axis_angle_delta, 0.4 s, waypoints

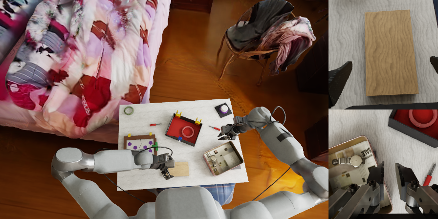R 429 -291 194, 0 42 -91, 100 0 1, 18. L 296 -11 84, -1 -50 -87, -100 2 0, 99. Camera 49 49 1391, 44 -2 -90, -6 -100 -1

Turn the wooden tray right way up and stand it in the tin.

right position: 0.0 0.0 0.0; gripper: 1.8
left position: 0.0 -1.8 -4.3; rotation: 0.30 -0.35 -0.89 0.3; gripper: 10.0
